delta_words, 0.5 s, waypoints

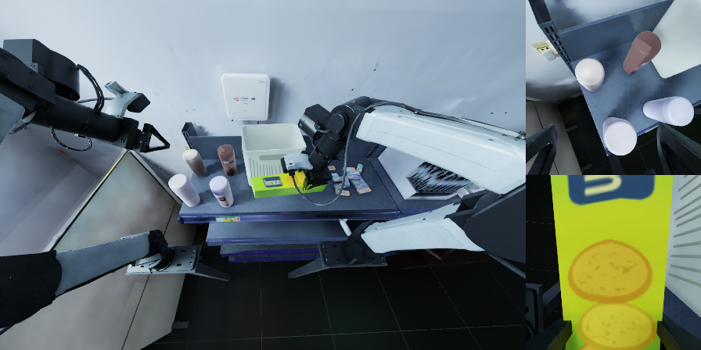R 141 399 280, -21 98 -2, -14 -1 99, 52. L -301 274 321, 30 81 51, 93 -11 -36, 84. Camera 553, 1 79 61, 100 -2 0

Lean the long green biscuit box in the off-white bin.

R left 19 up 34 away 1 cw 1 close 22 L right 65 down 11 near 22 tipaway 9 cw 21 tipright 7 close 1
